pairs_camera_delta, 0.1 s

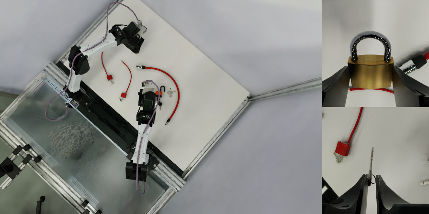R -112 -67 1106, -27 -63 73, 95 -6 30, 9. L -164 -381 1219, 31 -12 94, 77 62 -17, 48. Camera 1277, 0 -8 -100

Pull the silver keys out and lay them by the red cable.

R: grip=-9 | L: position x=-51 y=-44 z=+32 rotation rx=-0.5 ry=-11.8 rz=+5.5 grip=-43
